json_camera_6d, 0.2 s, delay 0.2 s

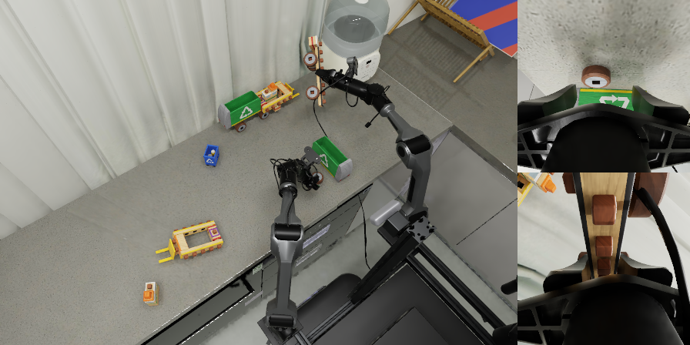R 236 -378 1403, -84 -44 30, -32 -3 -95, 31. L 195 9 1446, 48 10 87, -62 -67 42, 72. Camera 1302, 0 -52 -85
{"right": {"position": [0.236, -0.378, 1.403], "rotation": [-0.428, 0.895, 0.122, -0.323, -0.025, -0.946], "gripper": 0.031}, "left": {"position": [0.195, 0.009, 1.446], "rotation": [-0.622, 0.738, 0.261, -0.618, -0.667, 0.416], "gripper": 0.072}}

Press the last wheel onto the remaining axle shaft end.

{"right": {"position": [0.236, -0.378, 1.403], "rotation": [-0.429, 0.895, 0.123, -0.324, -0.026, -0.946], "gripper": 0.000}, "left": {"position": [0.230, 0.007, 1.461], "rotation": [-0.625, 0.736, 0.261, -0.616, -0.670, 0.414], "gripper": 0.072}}
